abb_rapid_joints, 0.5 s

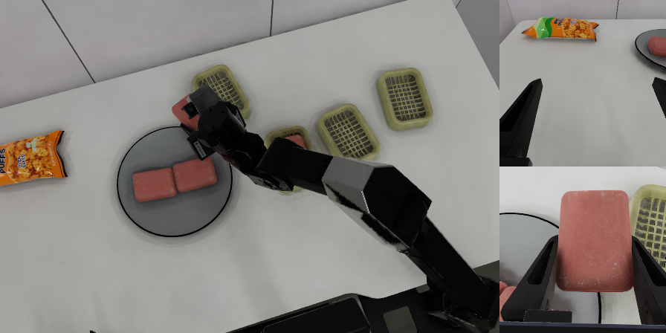R joints 44 136 -105 2 -15 12, 462 50 80, 76 37 -54, 42 -91 -3, 55. L joints 0 1 -1 1 0 -1, 125 347 116, 100 2 -3, 2 -100 3, 96. Camera 75 59 905, 31 -9 -95, -28 -96 0
T_ROB_R: MoveAbsJ [43.9,136.2,-104.8,2.3,-14.8,11.7], vmax, fine, tool0;
T_ROB_R: g_MoveTo 55.1;
T_ROB_L: MoveAbsJ [-0.1,0.9,-1.4,1.5,0.5,-1.2], vmax, fine, tool0;
T_ROB_L: g_MoveTo 96.4;

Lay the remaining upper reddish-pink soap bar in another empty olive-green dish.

T_ROB_R: MoveAbsJ [40.5,140.0,-113.6,9.3,-23.7,16.0], vmax, fine, tool0;
T_ROB_R: g_MoveTo 37.8;
